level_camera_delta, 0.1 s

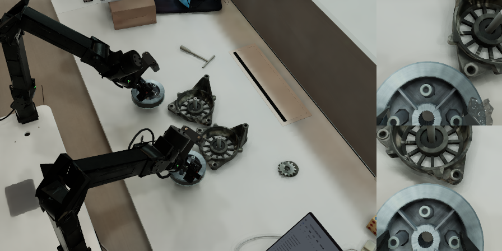R -9 1090 713, 39 80 46, 75 2 -66, 63. L -140 1089 1008, 51 80 33, 53 1 -85, 63. Camera 1182, 0 79 62, 100 0 0

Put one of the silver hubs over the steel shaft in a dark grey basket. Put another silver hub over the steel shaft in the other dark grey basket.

R517478522503486495459 L531477499502513494459
